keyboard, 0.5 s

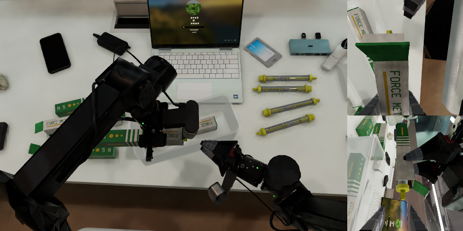R 27 686 261, -86 2 51, -1 -100 1, 31. L -80 672 287, 15 99 -2, -4 -1 -100, 32. Camera 850, -6 89 45, 100 7 0

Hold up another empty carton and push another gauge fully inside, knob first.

R> a24 r9 w19 l5 L> x5
